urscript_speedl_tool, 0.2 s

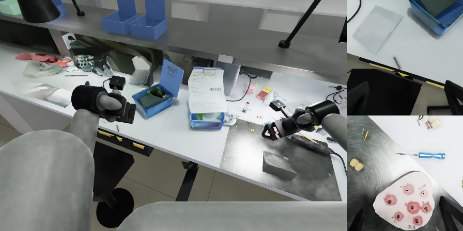R 428 580 465, -15 91 39, 93 0 36, 88. L -203 445 444, -11 79 61, 98 18 -6, 89. Base. Camera 605, 0 72 70, 100 0 0

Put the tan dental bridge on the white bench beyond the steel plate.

speedl(in_tool([0.005, -0.011, -0.002, 0.02, -0.01, -0.01]), a=5) # right
rq_move(1) # right
speedl(in_tool([0.000, 0.000, 0.000, 0.00, 0.00, 0.00]), a=5) # left
rq_move(3) # left
set_base([0.000, 0.000, 0.00])
